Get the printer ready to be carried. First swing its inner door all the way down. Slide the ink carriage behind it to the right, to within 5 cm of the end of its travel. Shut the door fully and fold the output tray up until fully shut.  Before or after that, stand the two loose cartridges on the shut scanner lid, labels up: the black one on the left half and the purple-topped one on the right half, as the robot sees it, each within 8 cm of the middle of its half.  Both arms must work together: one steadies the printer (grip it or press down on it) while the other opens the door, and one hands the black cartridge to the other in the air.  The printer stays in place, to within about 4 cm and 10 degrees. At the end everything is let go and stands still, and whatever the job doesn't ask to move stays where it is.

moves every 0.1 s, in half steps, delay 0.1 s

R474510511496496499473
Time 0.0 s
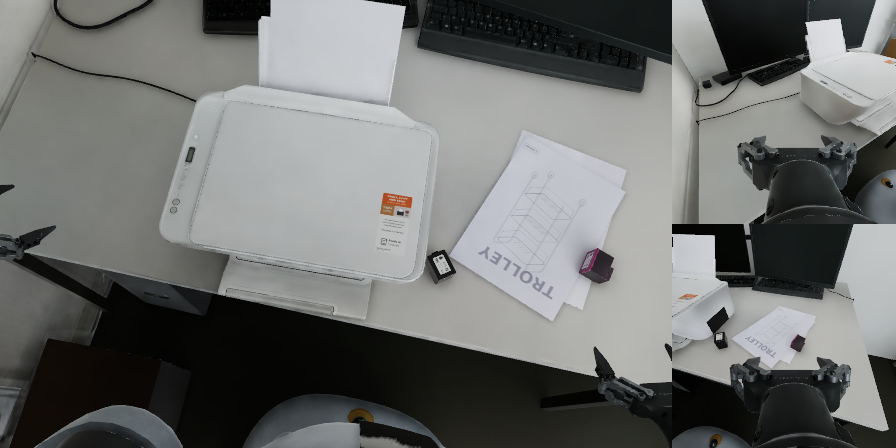C570 R609712281496559580600500505102e573669141 L385708335553558562575501434102e386664209

R448520525491490498473
R431518534492486500480e555500510
R433518533491486498495e562500512
R430522530491486498500
R431520532491486498500
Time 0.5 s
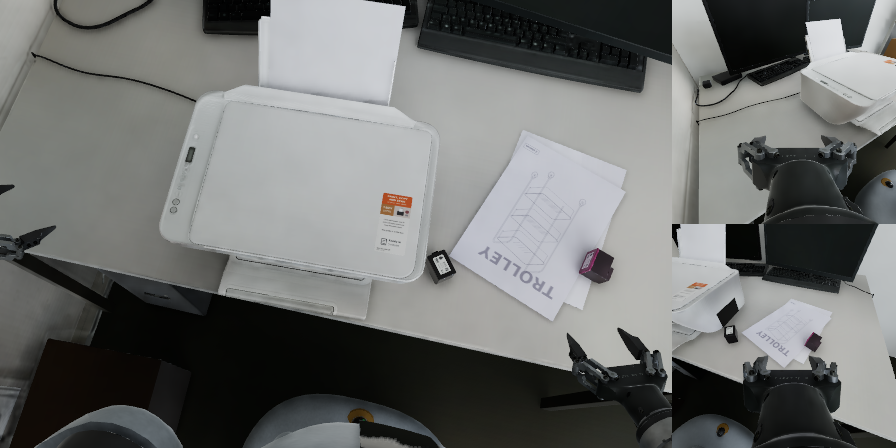C570 R595718287491566574599499513076e586668145 L385708335553558562575501434102e386664209

R433520532491486498500e657448530
R428524528489484498500
R429528522489484498500
R431526524489484496500e644460600
R432526526489486496500e636466620
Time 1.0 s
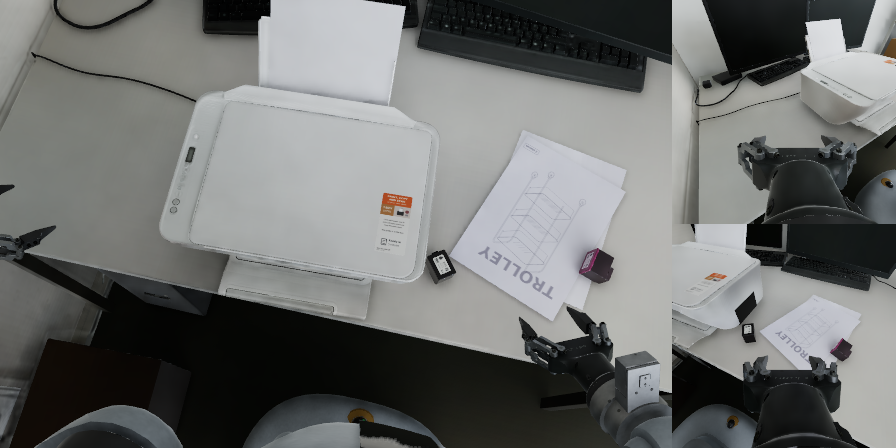C570 R579723295485572568598500522076e617662159 L385708335553558562575501434102e386664209

R436526527489484494500
R436526527489484496500
R441524530491486496500
R447522529493488495500
R467514521495492497500
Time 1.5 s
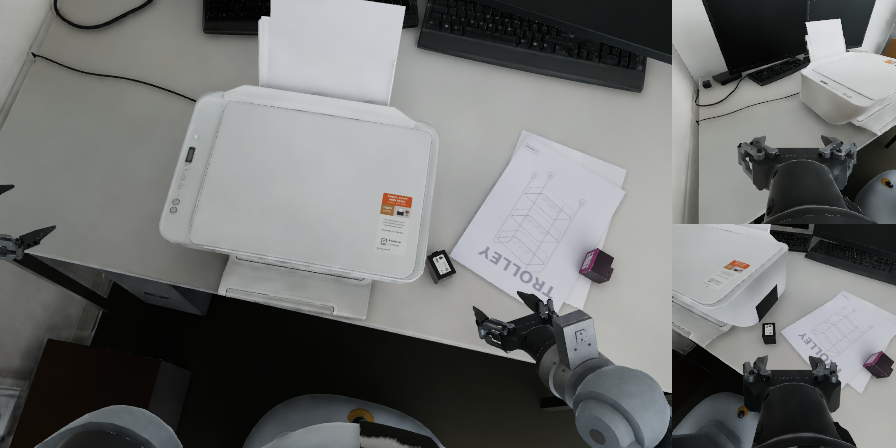C570 R563729301480578559594500533076e637659187 L385708335553558562575501434102e386664209

R472512516496492499500
R474514515495494497500
R476512515495494497500
R476508513498494498500
R484508511
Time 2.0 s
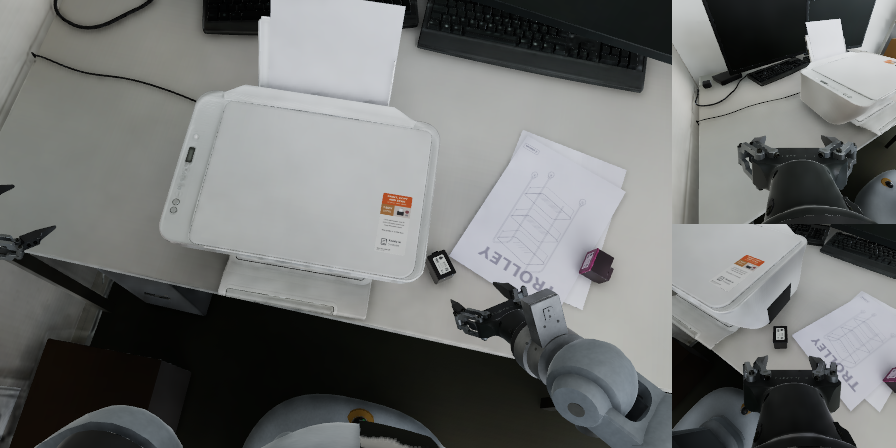C570 R557732305478580555592499538076e641660203 L385708335553558562575501434102e386664209

R485508507498498500500
R489506504496498499500e507492535
R491504506e509490535
R489504508500496498500
R489506506
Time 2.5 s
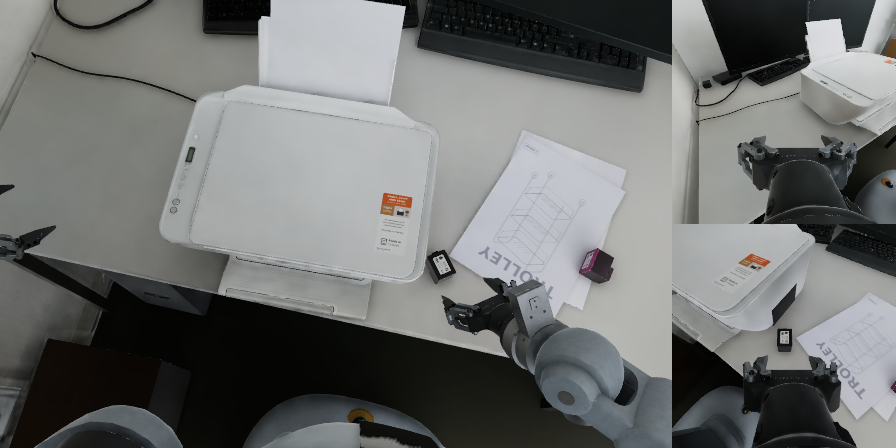C570 R554733306477581553592500540076e642660210 L385708335553558562575501434102e386664209

R493504505
R496504503e506488519
Re507484517
R504502499
R504502499
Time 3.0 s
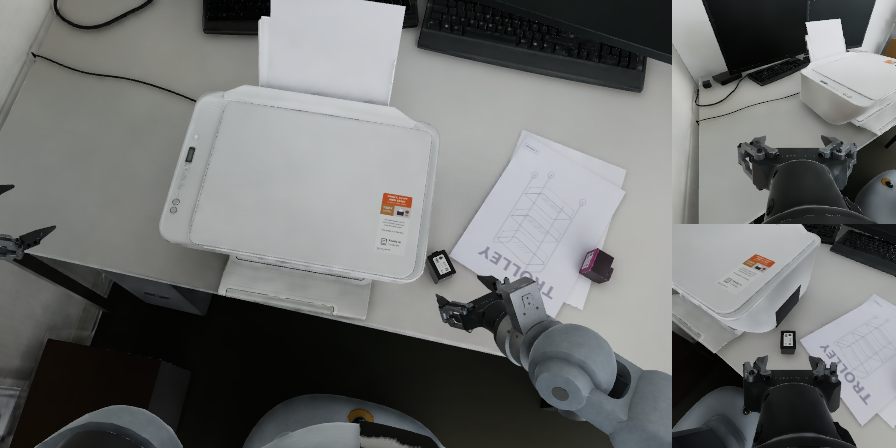C570 R552734307477581553591500541076e642660214 L385708335553558562575501434102e386664209

hold
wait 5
R494518513
R489532527
R483536530
R489520516498502500500e499498537
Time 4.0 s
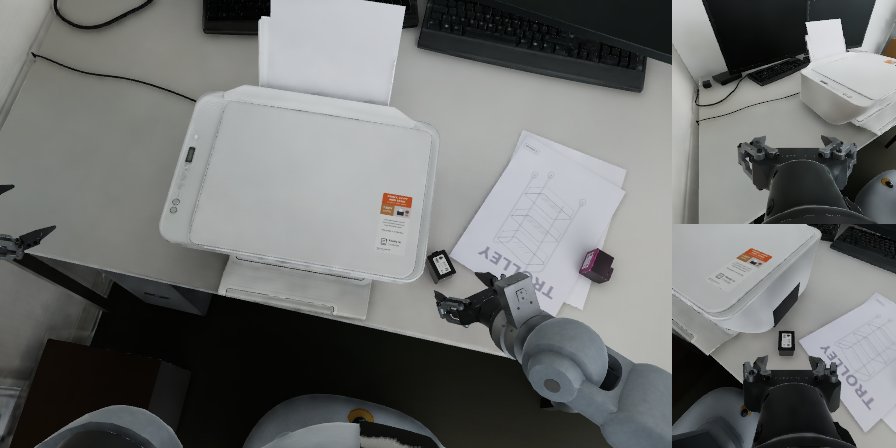C570 R551739311477582553592499540076e641662217 L385708335553558562575501434102e386664209

R490516512e504488540
R493514516
R492518514
R490514512
R490510510e502486532
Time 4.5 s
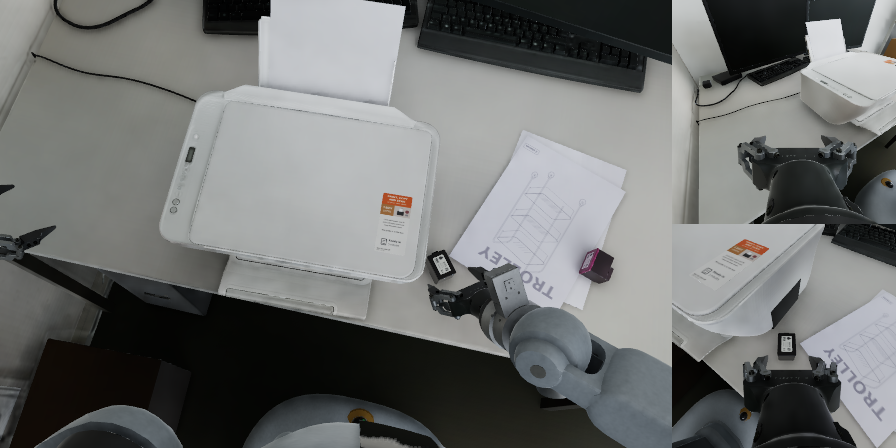C570 R550743314478582553592500539076e640662223 L385708335553558562575501434102e386664209

R492510510e507478535
R496508511
R496510509
R491508508
R493506504e502490518
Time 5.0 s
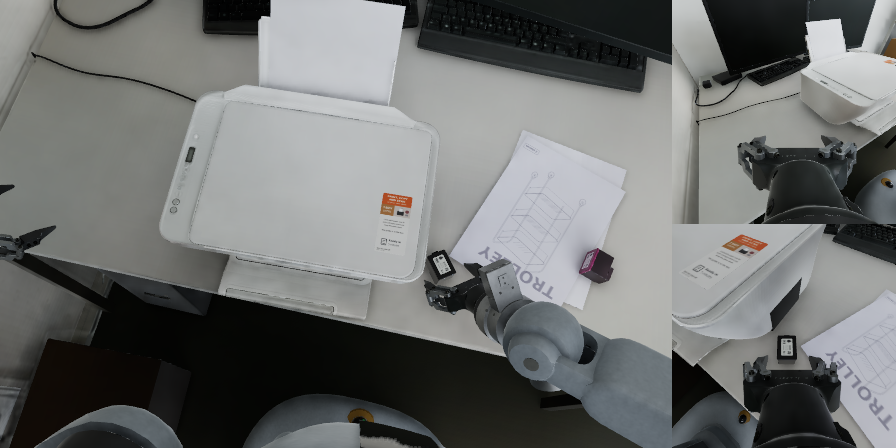C570 R549745316478582553592500539076e640660228 L385708335553558562575501434102e386664209

R494500501e503488516
hold
hold
hold
hold
R498500500500500502460 L528488499498506502469
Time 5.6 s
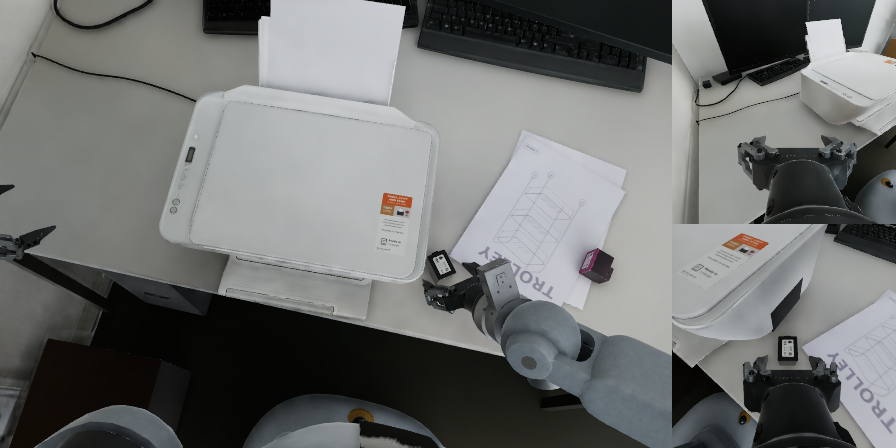C570 R549745316478582553592500539076e641659230 L385708335553558562575501434102e386663209

R498500500500500502460 L555474497498514502469
R500500500500500500460 L571466498498518502476
R502500500500500500473e505482517 L545478499498512502492e479458496
R500500500500500500485e506478521 L547478499498512502500e475450495
R502500500500500498486 L556478495497514505500
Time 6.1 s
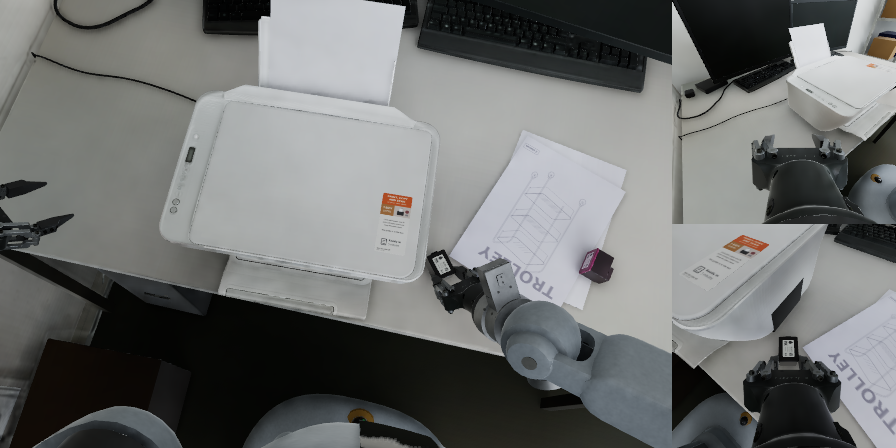C570 R548745316477582553592500539035e641658232 L397703335558560555568501427071e383658209

R500500500500500500486 L571468496499518504500
R498500498500500500486 L547476499498512502500
Re504480520 L547478499498510502500e483464505
Re505476524 L556474497498514502500e479458508
L570470494497518505500
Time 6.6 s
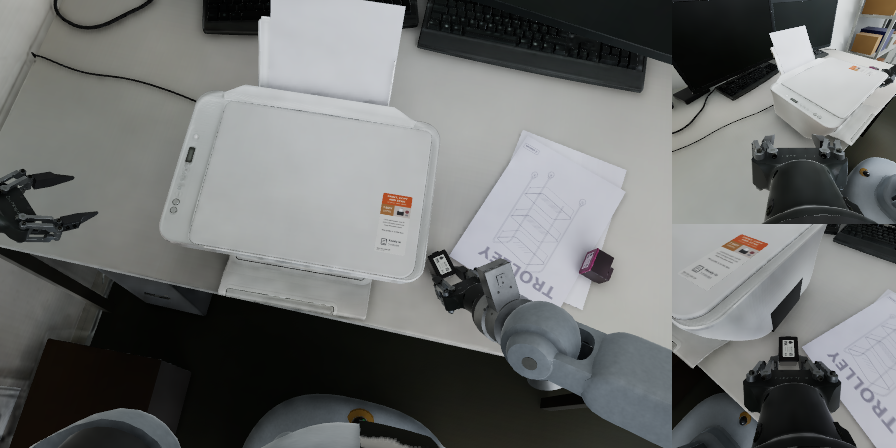C570 R548745316478582553592500539035e642655233 L411696334563563546559501419071e379651211

L544480497498512502500
R504478499500494500490 L548482497500512502500
R508456500500486500490 L558478497498514502500e485470517
R515440505502482502490e525436493 L575472496498518502500e481462526
R512456510504490501490e517446503 L546484495498512502500
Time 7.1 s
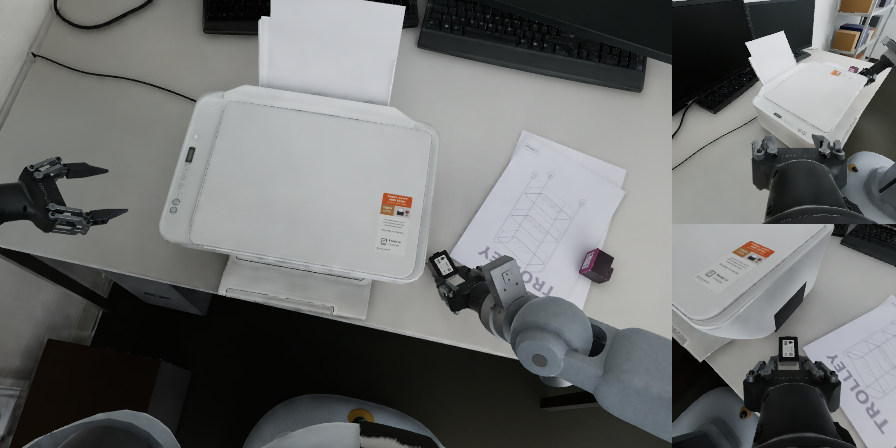C570 R549739315472582550588501547035e644649233 L426690334566565538548501412071e376645215

R515458505502490500490 L546488495498510502500
R510452498500486500490 L560484496498514502500
R518438507502484500490 L577478495498518502500
R510458508502490500490 L548488495498510502500e488472523
R512456510504490499490e510454498 L550490494498510502500e488470523
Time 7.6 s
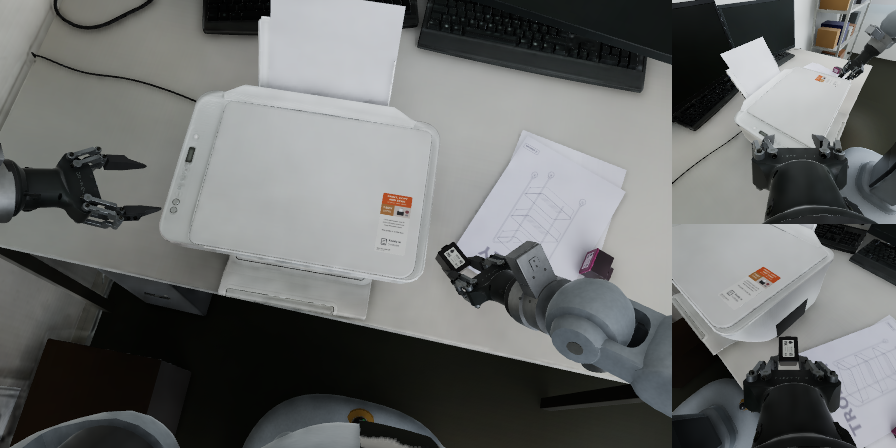C570 R552728316468582547583500556035e648639231 L439687333569566530539501408071e373641222

R509448502502484500490e511446494 L562492492499514504500
R516438509502484500490 L576486493500518502500
R512460508502490500490 L547492493500512500500
R508462509502490500490 L548496495498512502500
R503454504500484502490e504456497 L562496494498514502500
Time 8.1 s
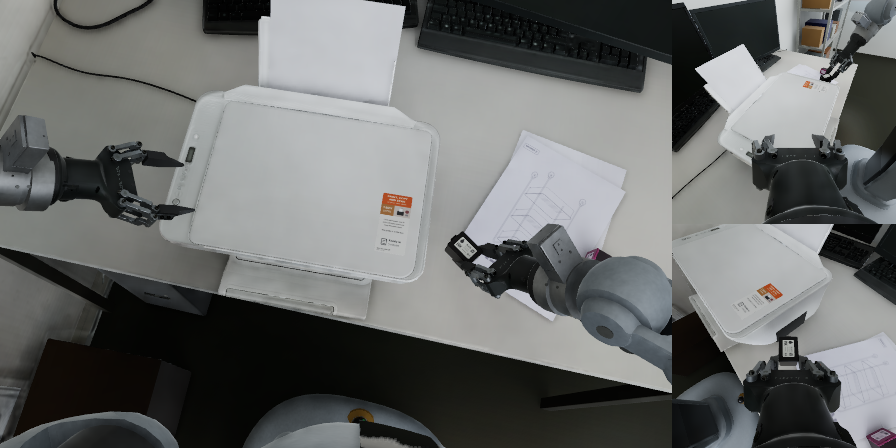C570 R553719315462583542574501567035e649630229 L452685332570568522529501404071e371636230

R506442511504482501490e504448497 L578492491500518502500
R511464512504490499490 L547496493498510502500
R504472509502490500490 L549498492498510502500e497474537
R495470505500486500490 L562500492500512502500e498468551
R492460510502484500490e498458519 L575500487501518504500
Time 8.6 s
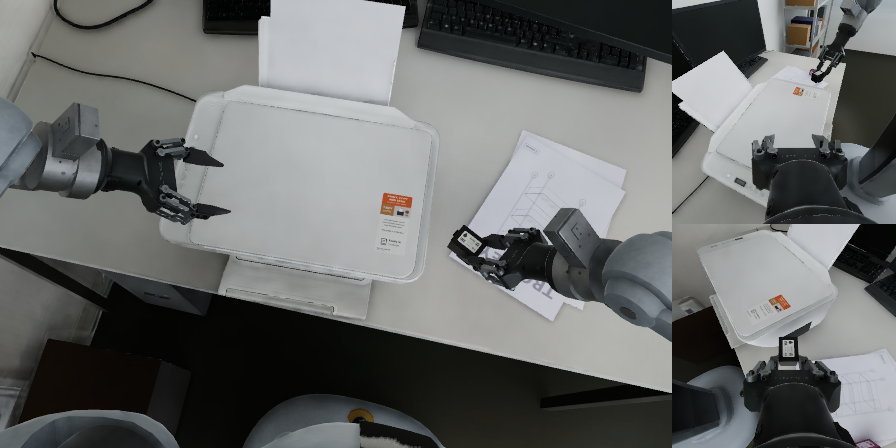C570 R553709315456582536565501576035e650623229 L468684330571570513518501402071e370630242

R494470509502488500490e498456519 L547500493500512502500
R492476510502488500490 L547502493498510502500
R483476507500484500490 L562502492498512502500
R478470512502482500490 L575500487498518502500
R488480511502488500490e491456526 L545502491498510502500
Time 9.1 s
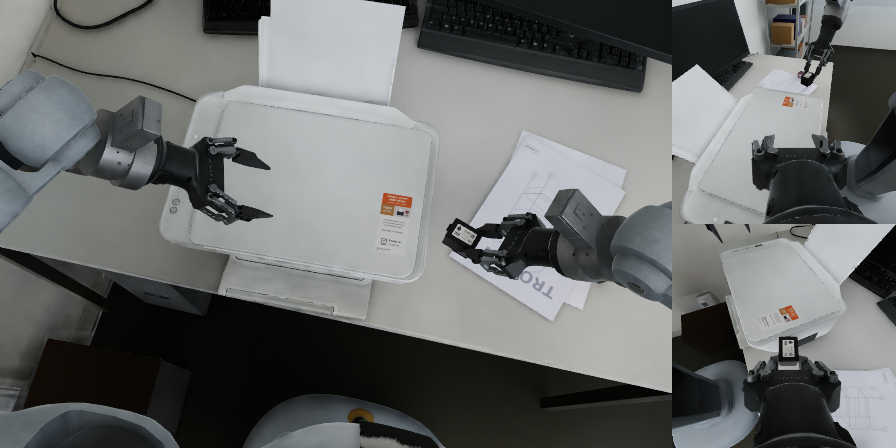C570 R549703316452582530553501585035e648616234 L484684328570571505506501400071e371623256

R484482511502488502490e488450531 L546502493500510502500
R479486508500484500490 L562504492500512502500
R472482512502482500490 L575502487498516502500
R483486509502490500490 L545502491498510502500
R480486510502488500490e482456532 L544502495500510502500
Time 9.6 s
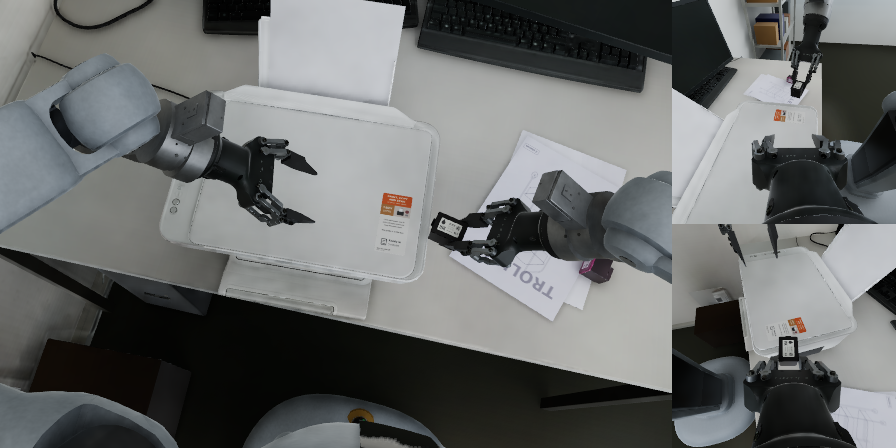C570 R543700317448582524543500590035e645609243 L497684326569572498496501400071e377617272

R471484510500484500490e474448544 L558502495500514502500
R470484512502482498490 L573502490499518504500
R484490511502488500490 L545502499500510502500
R482490510502488500490 L545500499500508502500
R476486511500484500490e470460536 L558502497498512502500
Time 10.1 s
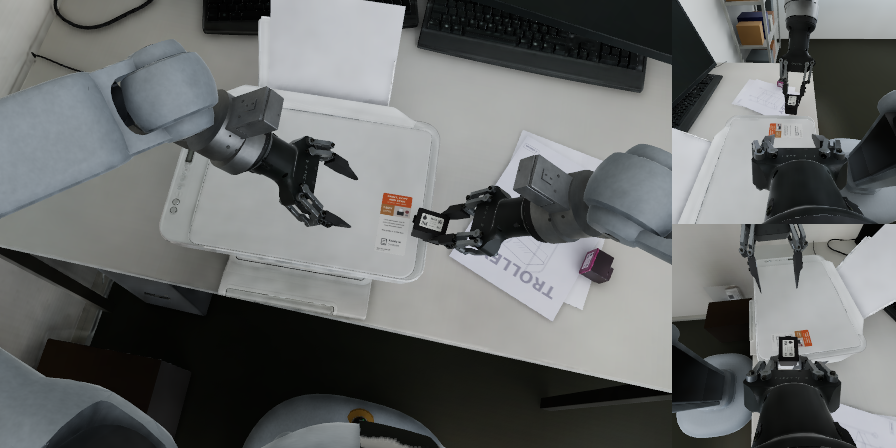C570 R537697318445582517531500595035e640602251 L511684325567574491485501401071e385611286

R466482513502482500490e464454544 L572498492500516502500
R486488513502490498490 L545500501500508502500e541468543
R497494507 L530516498e530478529
R505498505 L524530499
R505498503 L525534491
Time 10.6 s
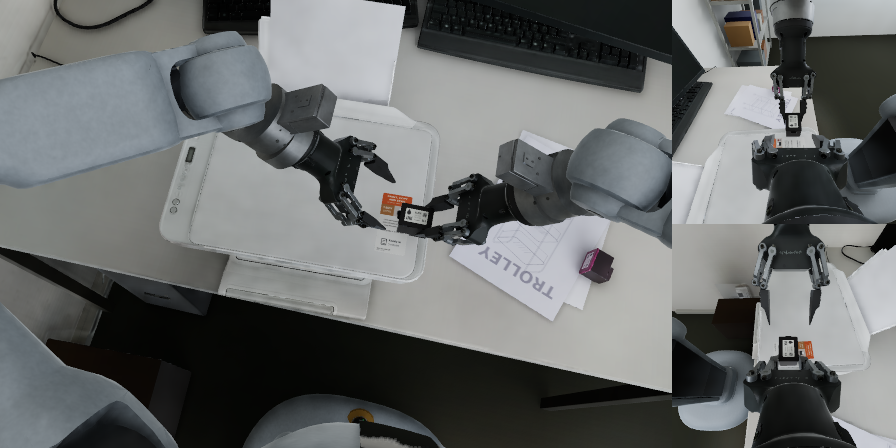C570 R532695320444582513522500598035e636597257 L523687324565575486478500402071e394606297

R504498501e490472500 L515520495
R504498501e488468502 L511516496
R505500503 L514516497
L513516495
L512514498e514490509
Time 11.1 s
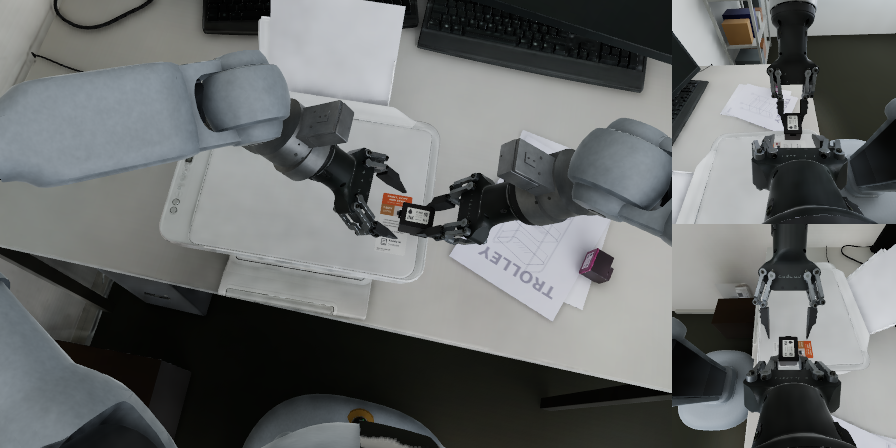C570 R532695320444582513522500598035e635594257 L527691323565575486478500402071e397606301

L510512498e512488510
Re490478502 L508510498
Re488478502 L508508498
L508510498
L506510499
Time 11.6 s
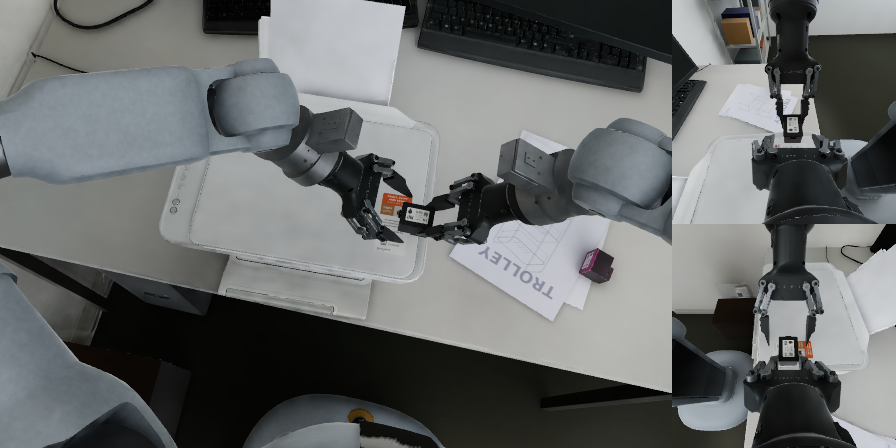C570 R532695320444582513522500597035e634592258 L529694322565575486478500402071e400605303

L504506499
hold
hold
hold
hold
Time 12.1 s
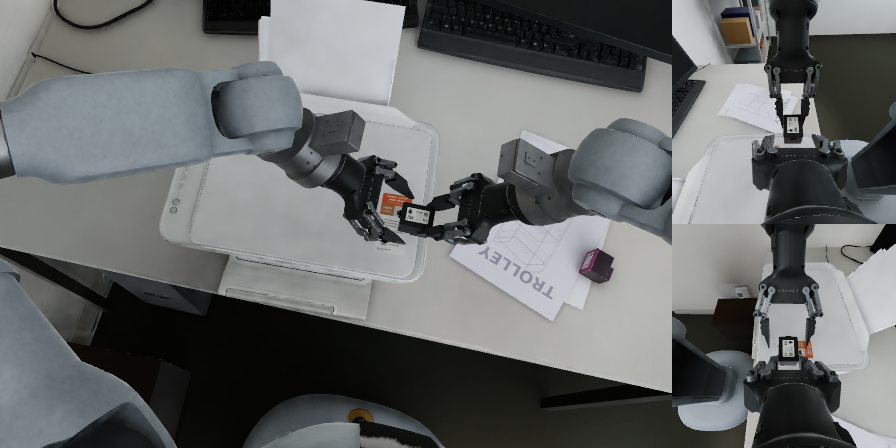C570 R532695320444582513522500597035e633592258 L529694322565575486478500402071e400606303

hold
hold
L500500500500500500460
L500500500500500500460
L500500500500500500460
L500500500500500500478
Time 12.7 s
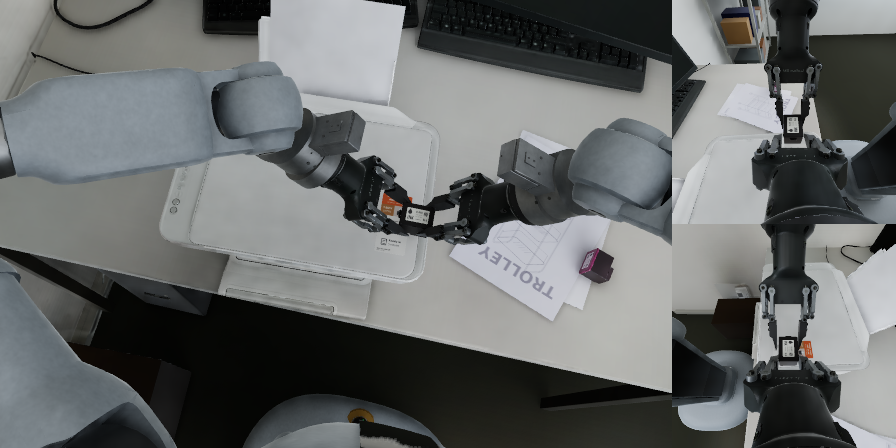C570 R532695320444582513522500597035e633591258 L529694322565575486479500402035e400606303

L500500500500500500487
L500500500500500500487
L500500498500500500487
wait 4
R500500500500500500540
R500500500500500500540
R500500500500500500540
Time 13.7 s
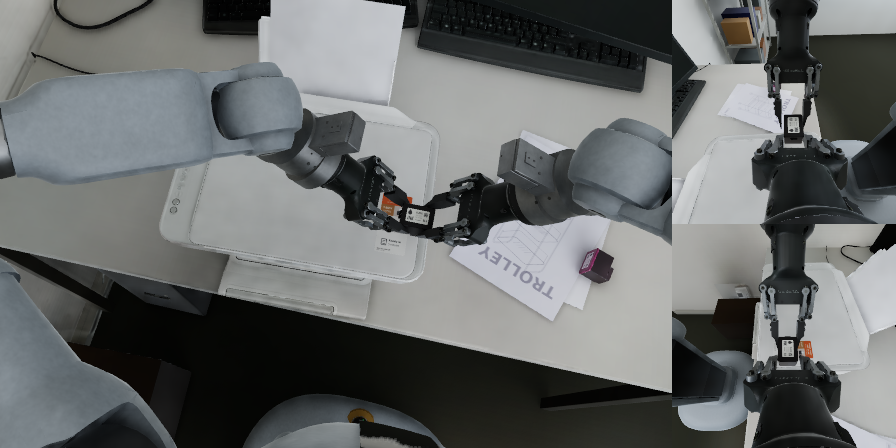C570 R532695320444582513522500597060e633591258 L529694322565575486478500402035e400606303

R500500500500500500525
R500500500500500500512
R500500500500500500505
hold
hold
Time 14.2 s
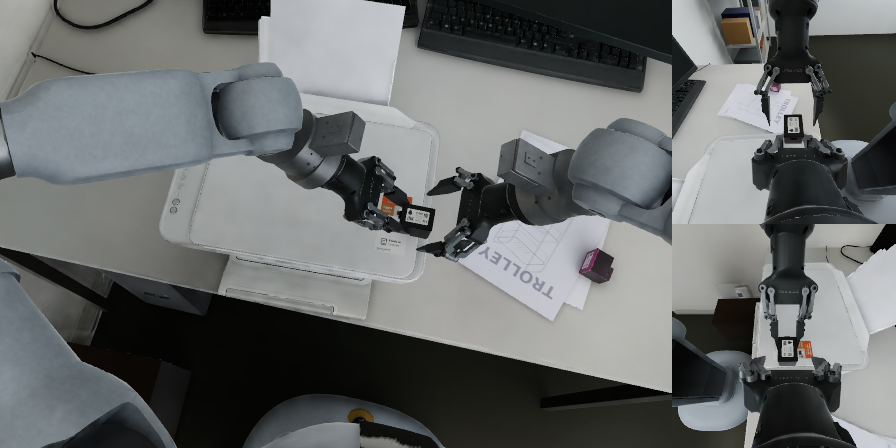C570 R532695320444582513522500597085e634591256 L529694322565575486478500402035e400606303

hold
R526484495
R553470490
R565464489
R569480490496504493500
R572496494495504487500
R573502498495506485500
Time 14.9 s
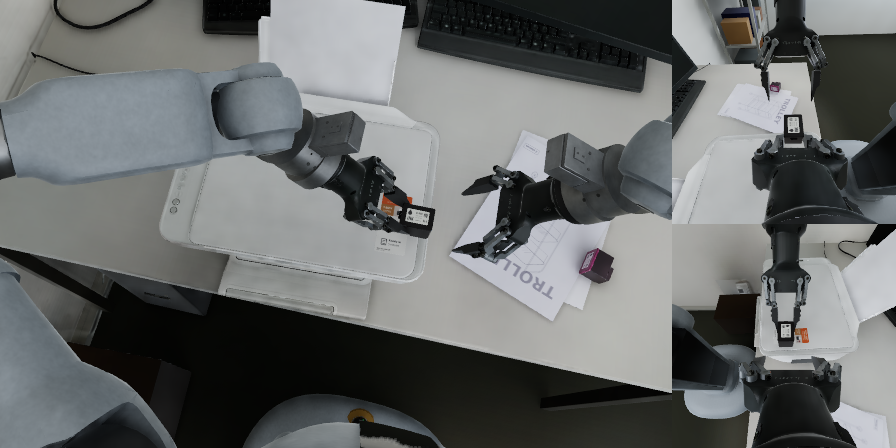C570 R547690318448585512523500597085e638588247 L529694322565575486478500402035e399606302

R576510501493508483500 L476500511500492500490
R576516503492506481500 L451500522500484500490
R576518505492506479500 L440502524500482500490
R574518504492508479500 L443500519502482500490e454502450
R574518504494508479500 L443500519502482500490e457502449
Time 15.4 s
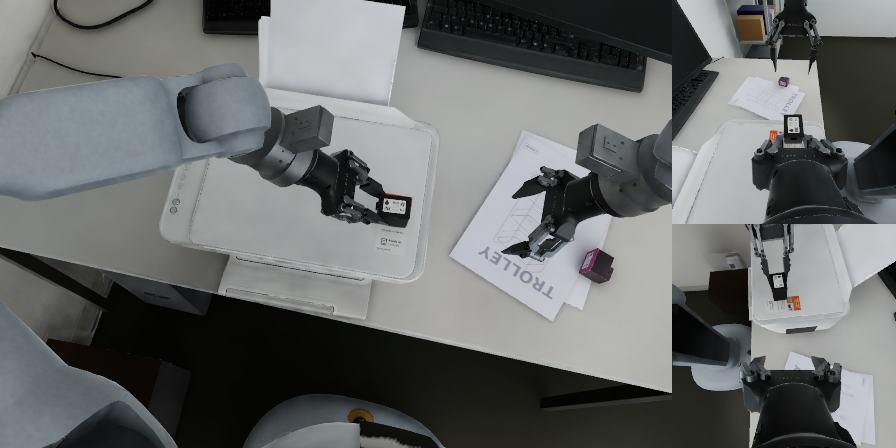C570 R566693318464593509529502596085e636584245 L518695327566575494491500400035e391608294

R574520502492506479500 L445500519500482500490
R571522500492506481500e474466515 L443500521500482500490
R574526502492508481500e469464520 L443500521500482500490
R576528501492508479500 L443500521500482500490
R571532500492506479500 L443500521500482500490
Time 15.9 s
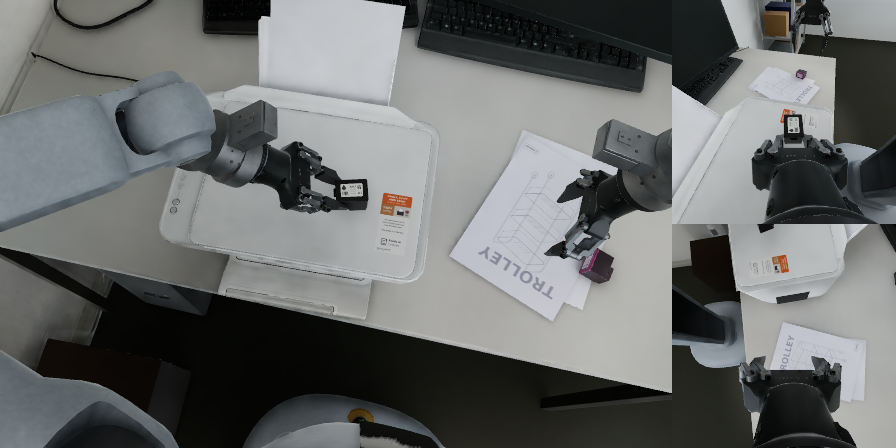C570 R584699319481598504535503594085e631578249 L503695333566575505508500400035e381612280

R567538499492506479500 L443500521502480500490
R565542497492508479500e463482540 L445500521502482500490
R561548498492506479500e457482549 L445500519500482500490
R560550496492506479500 L443498521500482500490
R556554497490506482500 L443498523500482500490
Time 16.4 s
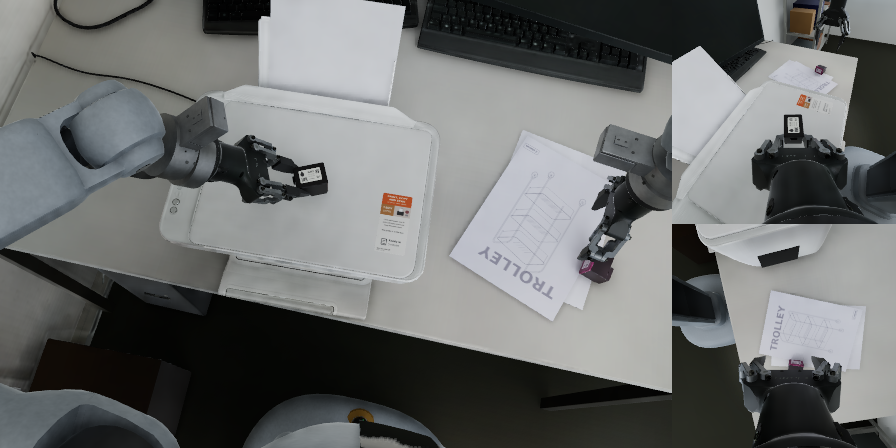C570 R600709319499600499540501591085e624576258 L488695339564575517525500403035e374618267

R552558496490506482500e462508556 L445506523502482500490
R551560498492506481500e455510560 L444512525502484500490
R546556495493506483500 L449516522500486500490
R529538494496504489500 L466512515500490500490
R522532496496502493500e464504536 L479520506
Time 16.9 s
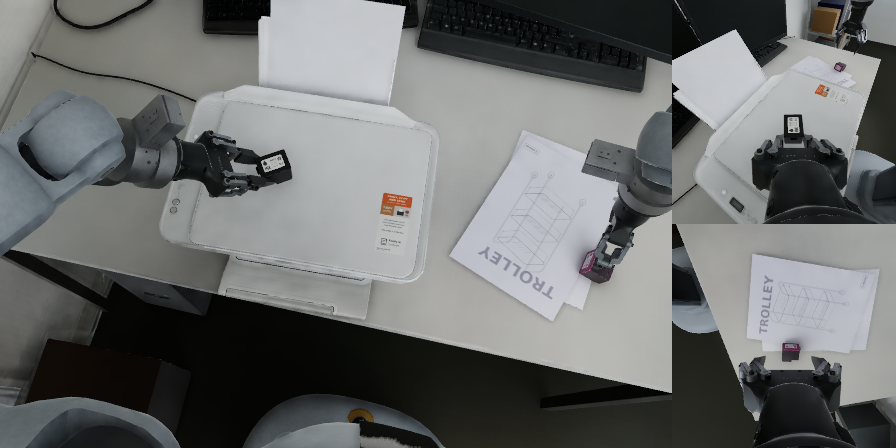C570 R611722319513599493545501589085e617579269 L476697344562574525537500407035e371623257

R522530498496502493500e455500541 L484526503
R528528497496502489500 L484528503
R522524496496502493500 L489522504
R513520495497502494500 L491518504
R514516497e465502527 L493514504
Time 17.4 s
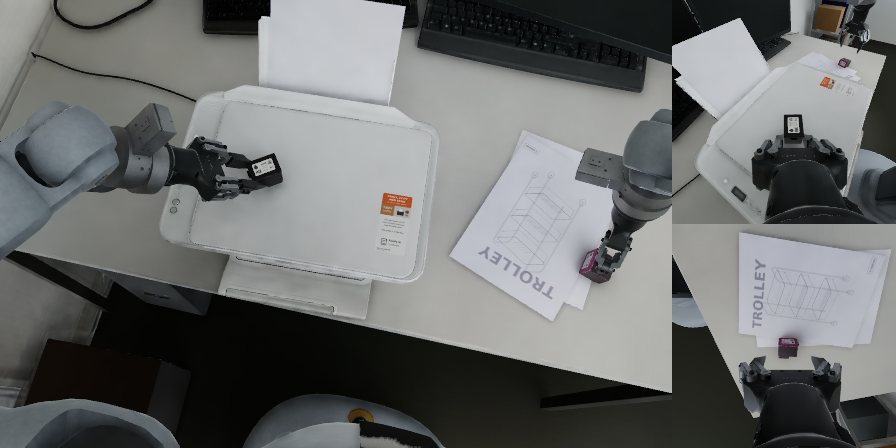C570 R616728319519598490546500589085e610581276 L472703344562574525538500407035e371624256

R508514498497502496500e458498527 L494512503
R516510497497502494500 L496512503
R512512498 L494510503
R509512496499502496500 L494510501
R508510498e480504514 L496510501
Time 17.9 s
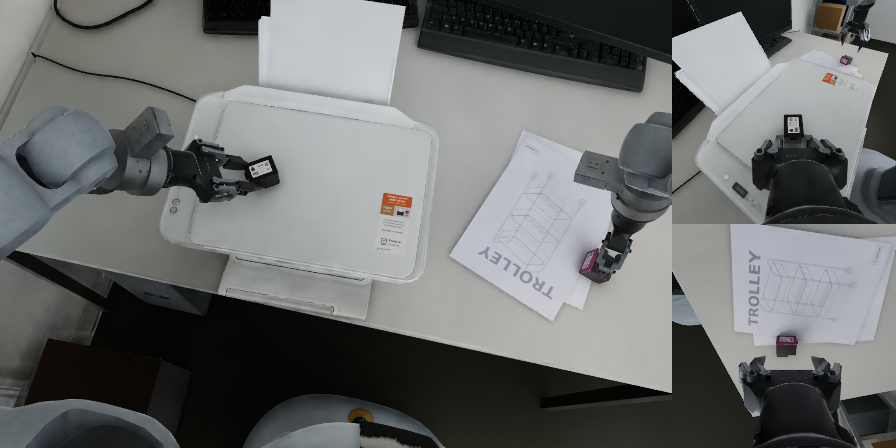C570 R618731319521597489547499588085e606582280 L471705345562574525538500407035e371624256

R502506498e480500512 L498506500
R504502497 L498504500
hold
hold
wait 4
R503530495 L498502500500498500529
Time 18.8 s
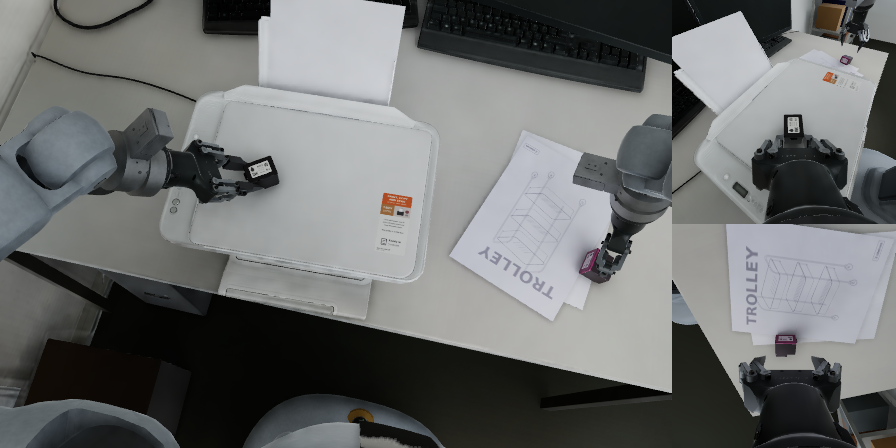C570 R618731319522597489548499588085e604584282 L471706345562574525538500407035e371624256

R505560493 L498502500500498500529
R506576487 L500500498500500500523
R504572491498502500500 L502496500500500500507
R501544496 L504496499
R500516502 L493480497
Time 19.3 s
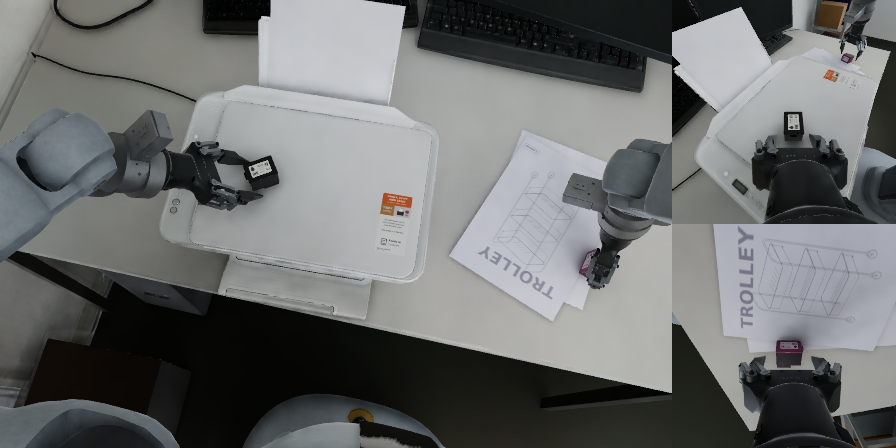C570 R619746316522597487548500588085e605592285 L470707345562575525538500408062e371624255

R499500506 L485466495
R499500504 L483464497
R499500504 L487470496
R497500505 L489476496
R497500505 L491480498
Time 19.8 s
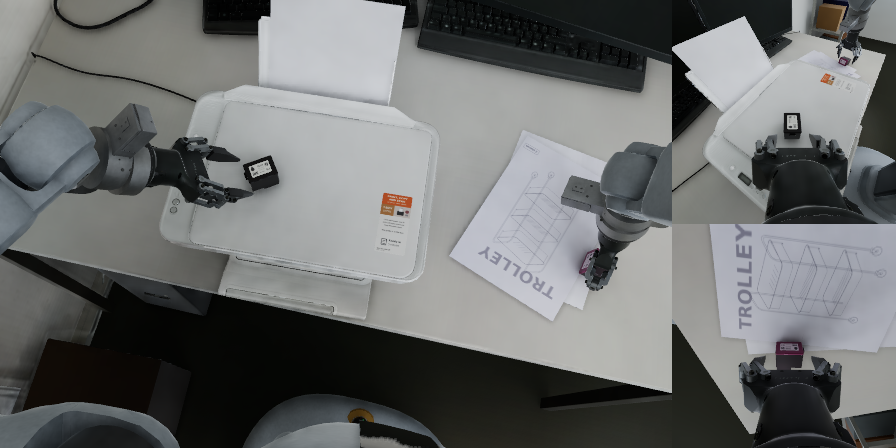C570 R619746317522597488548500588085e605593286 L467700343562575525538500408062e370627250

R498500502 L494484499
L494486499
Re491496504 L494488499
Re489496504 L494488499
R504498499 L494488499
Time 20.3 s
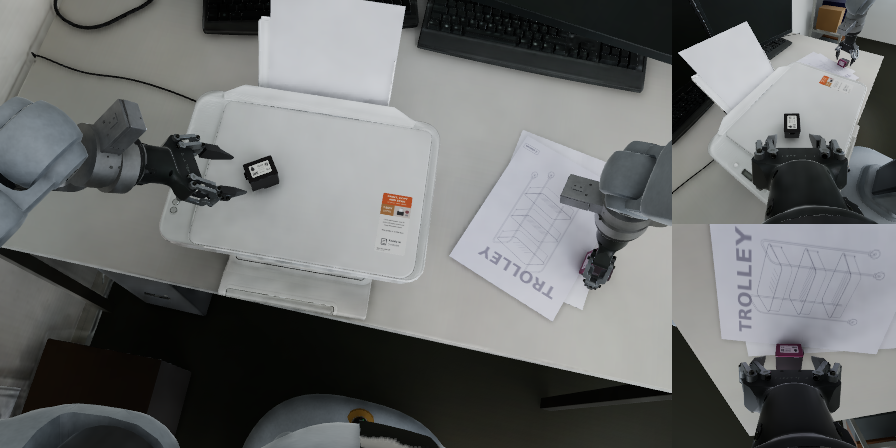C570 R619746317522597488548500588085e605593286 L465697342562575525538500408062e370628248

L496490499e499490496
L500494500e500488498
hold
hold
hold
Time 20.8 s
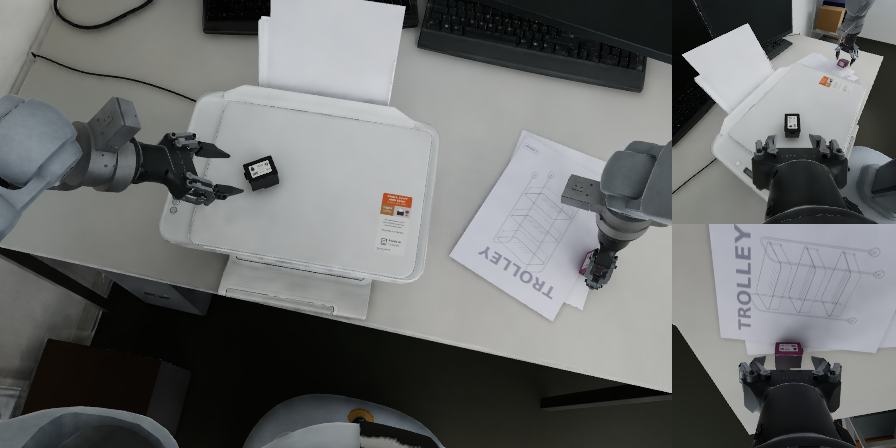C570 R619746317522597488548500588085e604593286 L464696342562575526538500408062e370628245

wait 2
R500500498500500500460 L501498485505494495460
R500500498500500500460 L502498469508488488460
R500500500500500500460 L503500455508486486460
R500500500500502500475 L505500454506486487467
R500500500500502500486 L508498456508486486479
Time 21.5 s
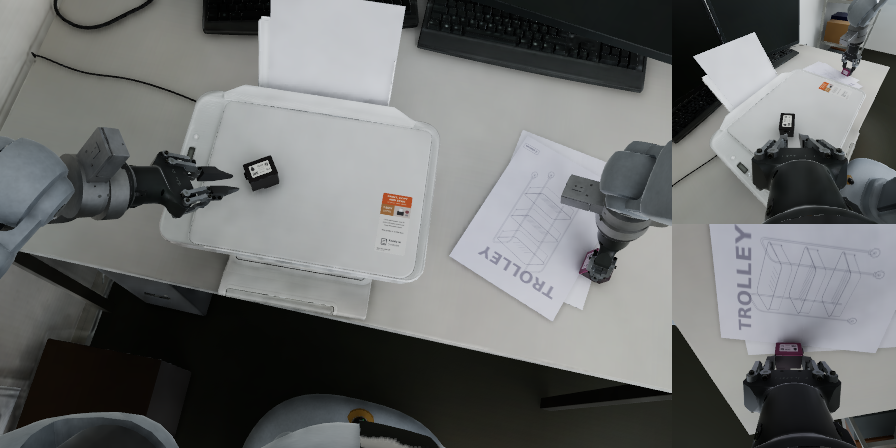C570 R619746317522597488548500587046e605592285 L464695336564567536548502412009e371632231

R500500500500500500486 L506498456508486486492e513502412
R493472504504498509486 L507500462506488489500e512490428
R485442505508496519490 L504500469504490491500
R487424505508498521490 L505500473504490491500
R492448500505498513490 L502504481503494495500
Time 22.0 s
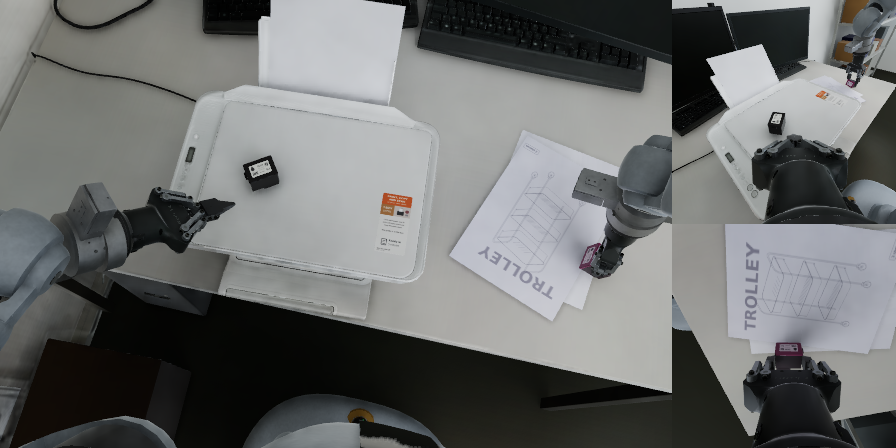C570 R617737318512599492546501589046e608586280 L465694328566558548558502418000e374634213

R488450500505498515490e534466455 L504504481503494495500
R482440500506496521490e541462441 L502502481505492493500
R481426508509498523490 L505506473505490493500
R485448505507498515490 L504504481503494495500
R482452503507498515490 L506506480503494493500
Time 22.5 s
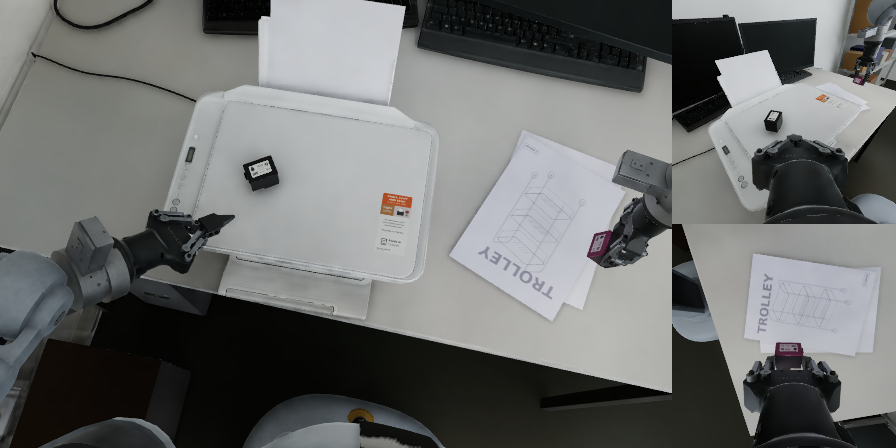C570 R613723319498600498544503590046e616576268 L465695324565553554563502422000e378635202

R473444499506496521490 L504508481505492493500
R473430507509496525490e542480435 L505512475505490493500
R485456505507498515490e532492455 L505506483503494495500
R469462508507498517490 L505508483503492495500
R449456508509496523490 L505508483507490493500
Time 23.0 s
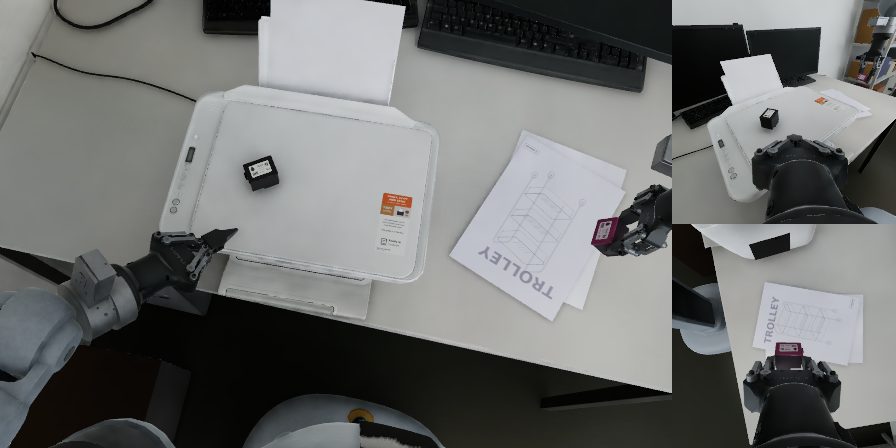C570 R607711319481598502540505592046e622572257 L466696320564547561568503427000e383635193

R447446512509496525490 L510512476504490491500
R441456512509496525490 L508514478505490493500
R434464515509496525490e531516470 L508516480505490493500
R427468512509494525490e533524473 L510516480505490493500
R453480507507496515490 L508512486503494495500
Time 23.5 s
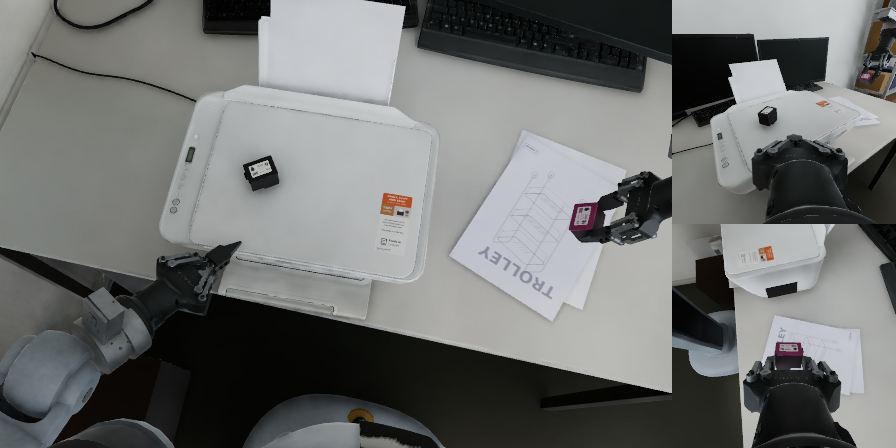C570 R592701323461592509535506593046e627573250 L467699315560539569575502434000e389635184

R450488506505496515490 L508512486503494495500
R435488511506496519490 L506514487505490495500
R423486513507496523490 L507520482505488495500
R446492506505498515490 L506514489503492495500
R448494506505498513490e518526497 L506516489505494495500
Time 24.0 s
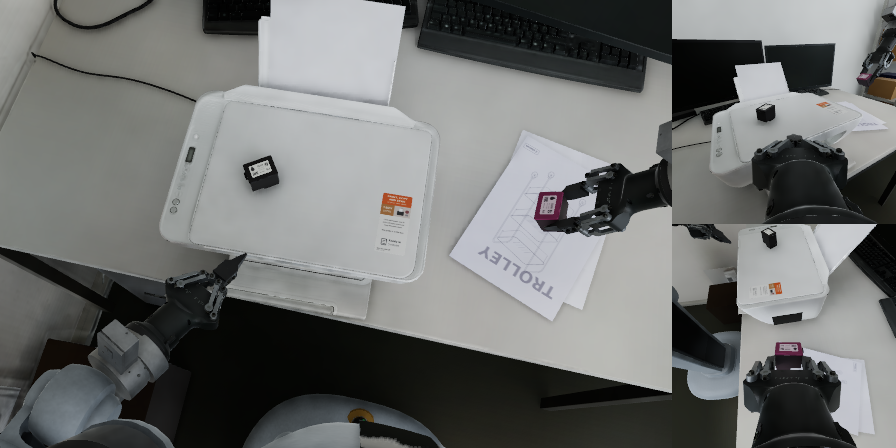C570 R579698325448585512532506595046e631577249 L469702312557534575579501439000e395637178

R433490511506496519490e520534500 L506518489507492495500
R421488513507496523490 L507526484505488495500
R447492508505498515490 L506518491503492495500
R448494506505496513490 L508518490503494495500
R435492511508496519490 L509522492507492495500
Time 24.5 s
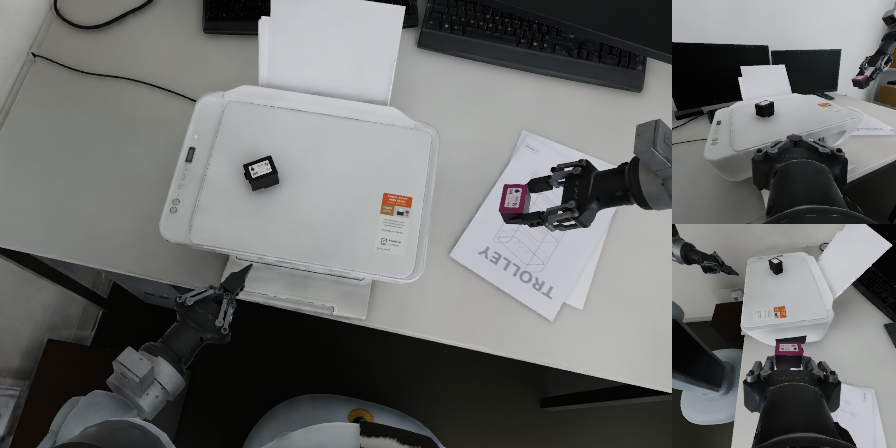C570 R565696328437576515528505596046e634584251 L471705310553527580583502445000e400640174

R423492511506496521490e513542514 L510528488507490493500
R446496505503498514490e512534508 L506522491503492495500
R447496508505498515490 L507522493504492497500
R435496513508496519490 L511524494507492495500
R423500511506496519490 L513534491507490493500
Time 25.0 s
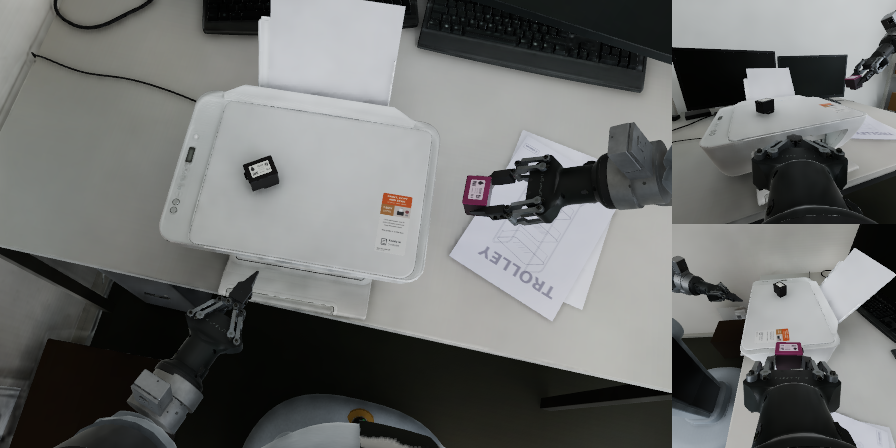C570 R549695330425564517525504597046e635591254 L473710308548520586587501451000e407646171

R447500508505498513490 L507528495504494497500
R447500508505496513490e504540520 L510528498506494497500e504526509
R437502512505496517490e503550524 L513530502509494494500e505536513
R425504515506496521490 L520544498507494495500
R449504510505498513490 L510534498504496497500
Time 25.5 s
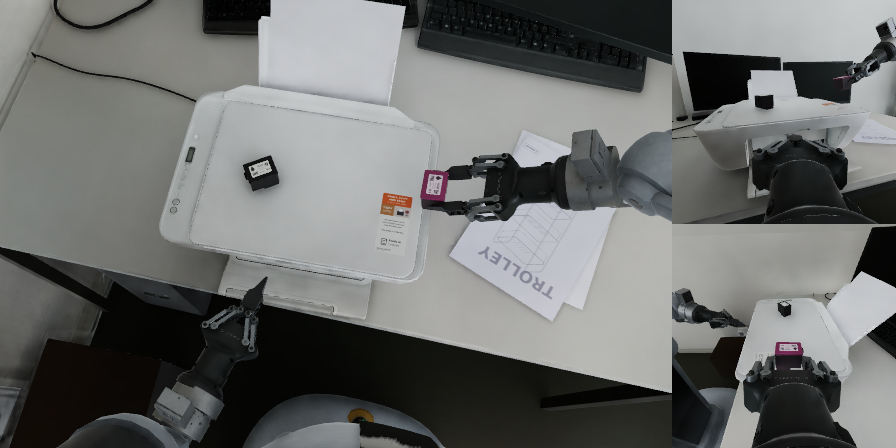C570 R533695333416552517521502598046e634600261 L475717308543512590590501457000e411654171

R449506510505498513490 L511532504503496495500e501532516
R438504514505498517490 L514534509507498496500e501542524
R429510512503496518490 L520540508507498496500
R449508510504498511490e492548522 L511532504
R469520508503500506490e496546513 L509528504504498497500e498526519
